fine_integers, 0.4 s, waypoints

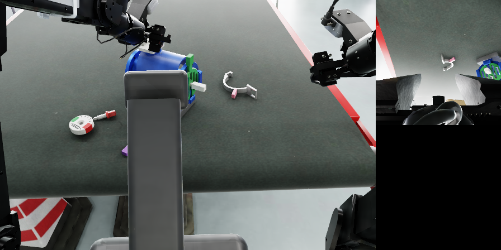R 315 -308 203, 62 16 -77, -26 96 -1, 60. L 526 50 188, 69 -40 -60, 51 86 1, 44. Camera -163 -18 507, 75 -2 -66, -3 -100 -1
31503,-30764,20305,-3287,24231,1093,5951,52623,4966,18779,5870,21471,-2869,4386

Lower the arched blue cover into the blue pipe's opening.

31506,-30781,20332,-3271,24245,1101,6030,52459,5076,17398,5859,21534,-2857,0
